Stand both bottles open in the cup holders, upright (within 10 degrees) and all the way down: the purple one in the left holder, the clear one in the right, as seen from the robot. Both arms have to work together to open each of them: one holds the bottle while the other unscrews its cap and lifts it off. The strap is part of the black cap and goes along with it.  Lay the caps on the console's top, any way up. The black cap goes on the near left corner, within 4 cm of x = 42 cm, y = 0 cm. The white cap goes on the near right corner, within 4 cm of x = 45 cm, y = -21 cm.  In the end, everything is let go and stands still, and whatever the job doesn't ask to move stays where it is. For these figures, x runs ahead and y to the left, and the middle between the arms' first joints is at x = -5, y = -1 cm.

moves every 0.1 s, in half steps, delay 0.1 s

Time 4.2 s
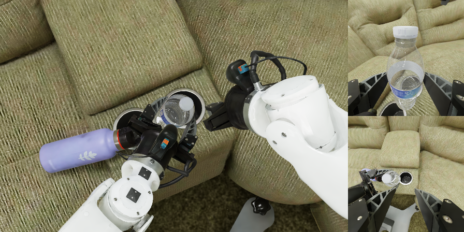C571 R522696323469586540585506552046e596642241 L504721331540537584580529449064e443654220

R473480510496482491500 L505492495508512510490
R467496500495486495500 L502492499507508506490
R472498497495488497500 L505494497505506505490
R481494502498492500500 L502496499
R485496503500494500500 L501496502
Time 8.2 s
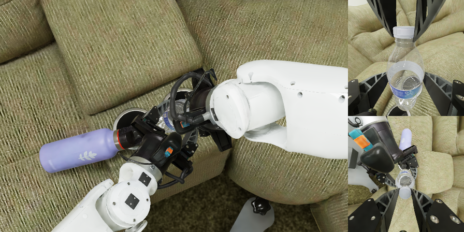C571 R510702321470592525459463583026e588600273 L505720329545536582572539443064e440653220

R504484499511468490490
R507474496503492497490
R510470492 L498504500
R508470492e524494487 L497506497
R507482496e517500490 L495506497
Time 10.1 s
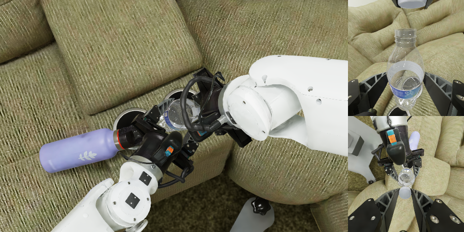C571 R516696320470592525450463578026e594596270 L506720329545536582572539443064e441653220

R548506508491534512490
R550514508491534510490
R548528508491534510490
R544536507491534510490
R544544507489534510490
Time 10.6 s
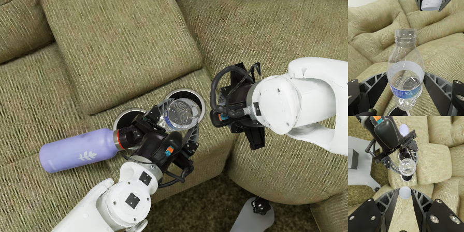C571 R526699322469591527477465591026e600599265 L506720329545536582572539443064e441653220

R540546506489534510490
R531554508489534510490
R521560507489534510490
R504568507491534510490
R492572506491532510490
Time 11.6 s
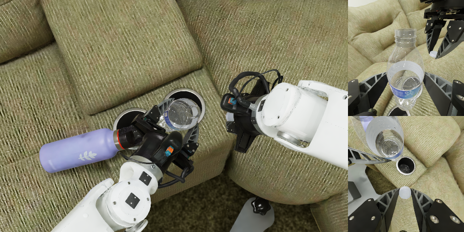C571 R532727327469590530537482591026e593618264 L506720329545536582572539443064e441653220

R487546503494518507490
R484548500492518506490
R485560513492528508490
R485544504495518505490
R482548500494518507490
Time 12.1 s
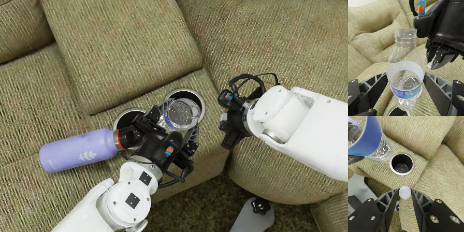C571 R530741329470590531557491582026e583629264 L506720329545536582572539443064e441653220

R483560512493528511490
R487546501495518505490
R481540495495512505490
R482544508494518507490
R483542502495512505490
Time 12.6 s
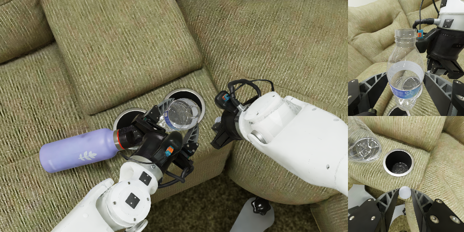C571 R529751332470590532571498571026e574636263 L506720329545536582572539443064e441653220

R476532496
R482520500
R485516501
R488508499500500500520
R492502498500500500520
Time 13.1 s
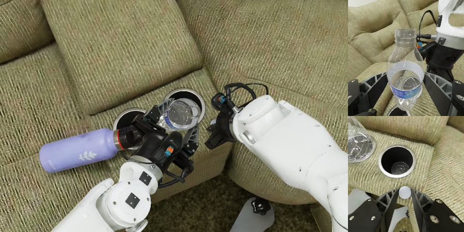C571 R526757333470590532573500568028e563641262 L506720329545536582572539443064e441653220

R494500499500500500516
hold
hold
hold
hold
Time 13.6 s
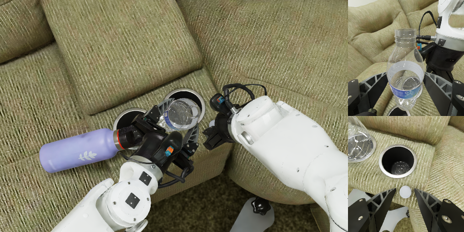C571 R526757332470590532573500568045e564641262 L506720329545536582572539443064e441653220

R501474496501500502500
R506450491
R527418490508500508500
R536398488513502514500e639456470
R541394477514502518500e635454455
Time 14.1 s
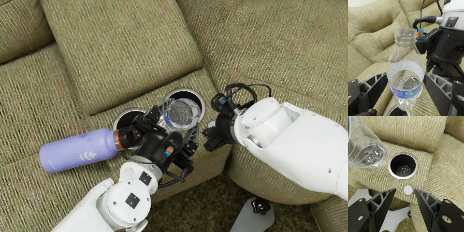C571 R525742329464586536573502569045e583634260 L506720329545536582572539443064e441653220

R543398467514502520500
R544402461514500520500
R541398467516500518500
R542400465516502518500
R537400466516502520500
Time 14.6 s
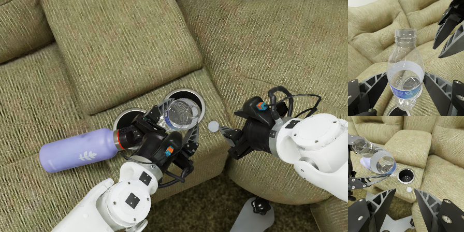C571 R530718322449573546572506570045e606622249 L506720329545536582572539443064e441653220

R536422472511500515500
R528438476508500510500
R517468488505502505500
R511492497
R506500499
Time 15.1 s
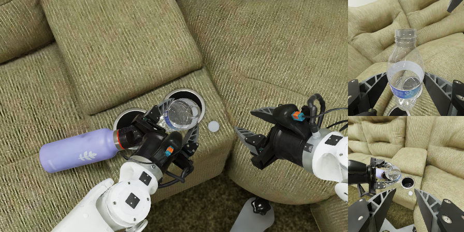C571 R535702316442563552571508570045e617611241 L506720329545536582572539443064e441653220

hold
hold
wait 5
R483490502502500500500
R466480504505500503500
R442472509506498508500
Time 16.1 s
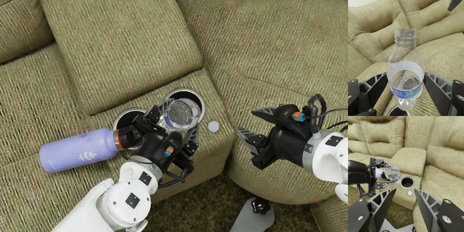C571 R534701316442562553572508569045e616611241 L506720329545536582572539443064e441653220

R430472510506498508500
R445478505505498505500
R445492505503498505500
R446502511
R446502510
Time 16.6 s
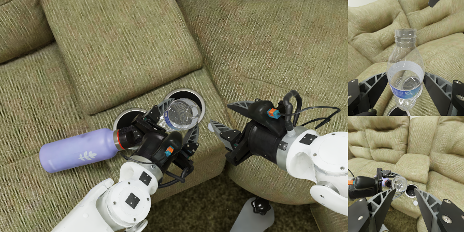C571 R521697318439558555571508570045e613615244 L506720329545536582572539443064e441653220

R458506512
R468512513
R472512512
R477510511
R482508508
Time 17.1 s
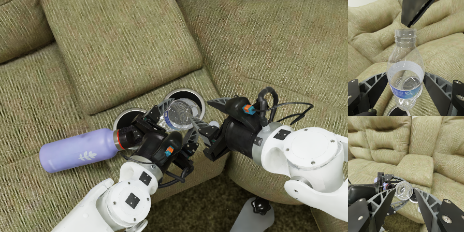C571 R513700321439557555571508570045e608621248 L506720329545536582572539443064e441653220

R486508507
R487508509
R487508509
R485506509
R488504505
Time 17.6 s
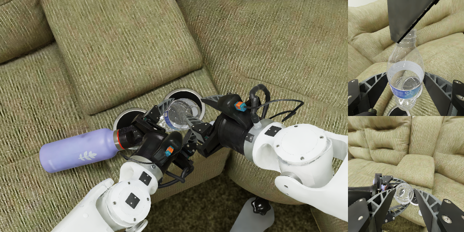C571 R511702323439557555571508570045e606623250 L506720329545536582572539443064e441653220

R493502502501498502460
R496500501501498502460
R501502502500500500470
R503502505500502498473
R503502505500502498473
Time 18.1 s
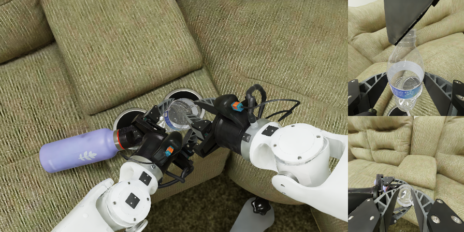C571 R509702323438556554570509571028e605624250 L506720329545536582572539443064e441653220

R503502503500502498473
R503500503
R503500503
hold
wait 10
L500500500500500500518
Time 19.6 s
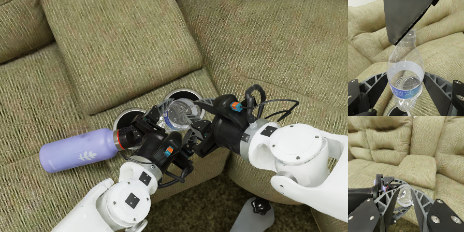C571 R509702323438556555570509571028e605624250 L505720329545536582572539443064e441653220

L500500500500500500518
L500500500500500500514
R491494496 L496506499
R493496496 L496506499
R494496499 L498504500
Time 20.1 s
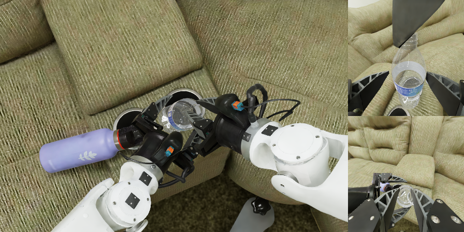C571 R510703324439557555571508570028e605624251 L506719329546535582572539443080e440653220

hold
R495500511495504497490 L488496483498500501500
R494502525492510492490 L476490465497500503500
R489500547489516487490 L454496454491502512500
R484500556483520484490 L442504451485502521500
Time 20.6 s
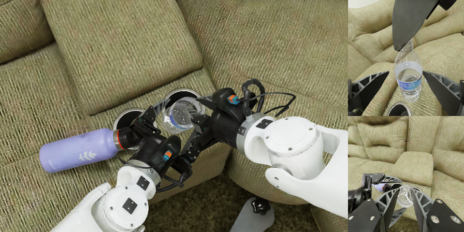C571 R510705327447565555576508564028e600625254 L502718324544540580570540441080e434652217

R477494562484520482490 L439506456483504527500
R474492564484520482490 L442512461481504528500
R472492563483522484490 L438510468480504530500
R472494563483522484490 L441506471480504530500
R473506553485518484490 L441508473480504530500
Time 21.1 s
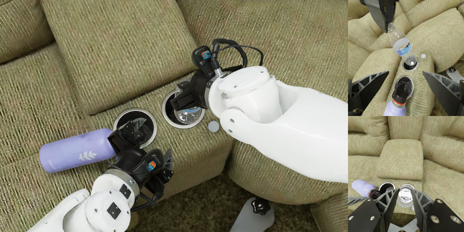C571 R508706342472582550589502546028e585628263 L488721314533564569557545431080e421647214

R477518544489514487490 L442510476480506530500
R482544524494508492490 L443516488483506529500
R489562510497504497490 L446520501483504529500
R497552497 L464516506489502520500
R499554494 L470516513489502518500
